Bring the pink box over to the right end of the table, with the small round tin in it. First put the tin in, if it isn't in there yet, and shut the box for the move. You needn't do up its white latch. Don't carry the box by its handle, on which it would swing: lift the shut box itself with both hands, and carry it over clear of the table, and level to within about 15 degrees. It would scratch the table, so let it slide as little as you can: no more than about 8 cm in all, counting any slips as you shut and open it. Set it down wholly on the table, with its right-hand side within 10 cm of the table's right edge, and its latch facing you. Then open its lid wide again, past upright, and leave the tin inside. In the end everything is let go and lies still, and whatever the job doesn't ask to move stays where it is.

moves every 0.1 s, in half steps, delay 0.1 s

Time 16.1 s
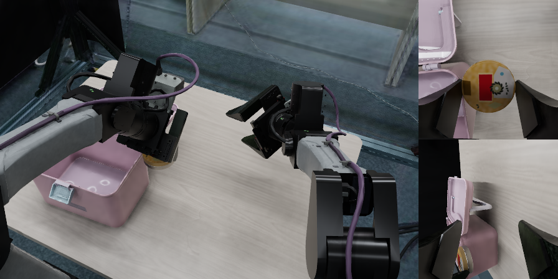C547 R514661413451543576545587480073 L474656391532577556588498453069

R436492533518490525494 L438440506508504497490
R429494538521490527500 L422444509506500499490
R438490530518492523500 L444444503508504497490
R438484528518492525500 L447446500510506496490
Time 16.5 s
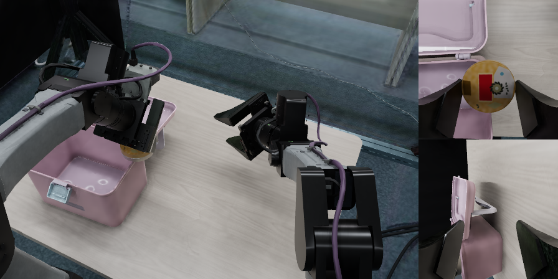C547 R507667416447536576538591483068 L462654394527578556591498458069

R438472530523492527500 L443450501508506497490
R434474533525492528500 L430450503508502497490
R442478528522490525500 L448448504510504496490
R447476521520490523500 L460454500510508496490
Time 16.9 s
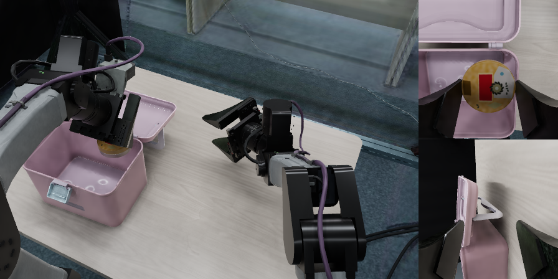C547 R499670420443528577529595487068 L451652395523579556593499463069

R454466518522492521500 L469460499510510496490
R458460517521492519500 L467462499508508497490
R459464513519492517500 L472462501510508496490
R461468510517492516500 L480462501510508496490
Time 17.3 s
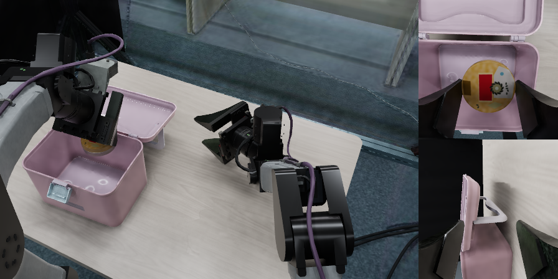C547 R494672421440521577522597491068 L443651395522580556593499464069

R467470509516492514500 L486466500508508497490
R471472509516492512500 L490466502508508497490
R471472509516494512500 L492466503507508495490
R471474507514494512500 L490468504507508495490
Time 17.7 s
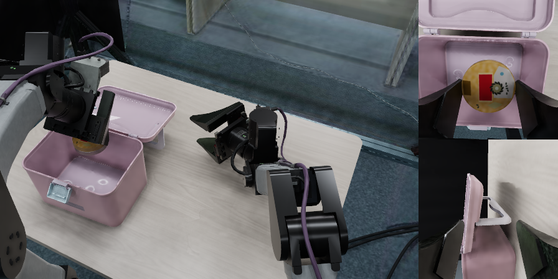C547 R492672422439517577518598493068 L440651395521580556594500465069

R469476507514492512500 L490468502507506495490
R473474506514494510500 L494468501509508494490
R479474505513494508500 L502466502510508496490
R483472505511494506500 L507466503510510496490
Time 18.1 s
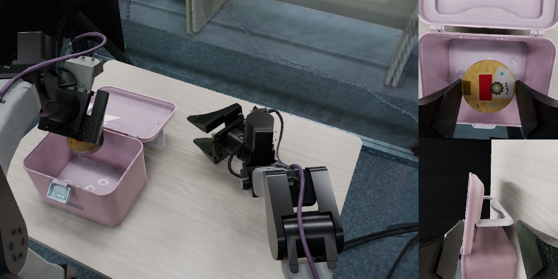C547 R490673422438514577516599494068 L437651395520580556594500466069

R483472505511494506500 L509466503510508496490
R483474505511494506500 L509466503509508494490
R483474505511494504500 L509466503509508494490
R486480500509494505500 L506470501508508497490
